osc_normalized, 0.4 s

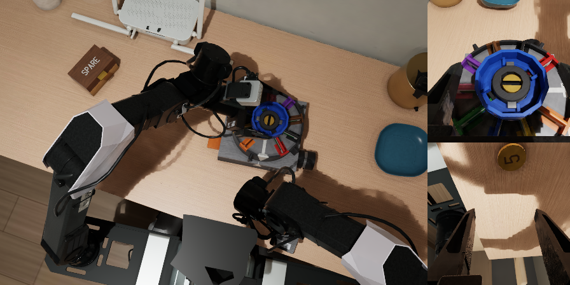R 141 -149 77, -1 -28 -96, 98 -18 5, 55. L 353 -43 166, 4 -91 -41, -100 -4 -2, 94. Camera 99 21 929, 22 5 -98, 21 -98 0

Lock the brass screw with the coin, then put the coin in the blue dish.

[0.048, 0.057, -0.104, -0.181, 0.071, 0.062, -0.20, 0.000, 0.000, 0.000, 0.000, 0.000, 0.000, -1.00]
